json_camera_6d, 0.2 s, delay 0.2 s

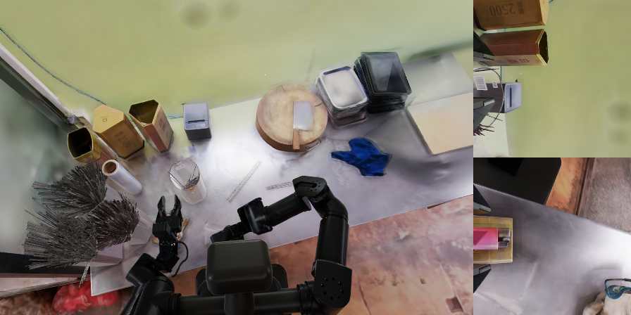R -54 383 1282, -43 54 72, -44 -83 36, 54. L -247 156 1056, -10 -85 51, 99 -10 2, 40. Camera 1373, -2 -39 -92
{"right": {"position": [-0.054, 0.383, 1.282], "rotation": [-0.790, 0.163, -0.592, -0.437, -0.826, 0.356], "gripper": 0.054}, "left": {"position": [-0.247, 0.156, 1.056], "rotation": [-0.033, -0.511, -0.859, 0.994, -0.105, 0.025], "gripper": 0.040}}

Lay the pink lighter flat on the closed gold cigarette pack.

{"right": {"position": [-0.048, 0.373, 1.243], "rotation": [-0.791, 0.162, -0.590, -0.436, -0.825, 0.358], "gripper": 0.055}, "left": {"position": [-0.247, 0.156, 1.056], "rotation": [-0.032, -0.511, -0.859, 0.994, -0.105, 0.025], "gripper": 0.040}}
